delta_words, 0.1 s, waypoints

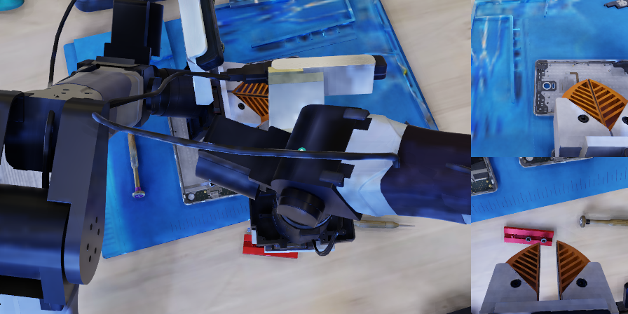R 68 726 156, 1 100 -1, 100 -1 6, 18. L 42 754 344, 87 48 14, 16 1 -99, 0. Camera 771, 0 94 33, 100 0 0

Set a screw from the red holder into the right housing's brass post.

R left 3 down 13 near 2 cw 2 open 1 L left 2 down 8 near 2 tipnear 1 tipleft 2
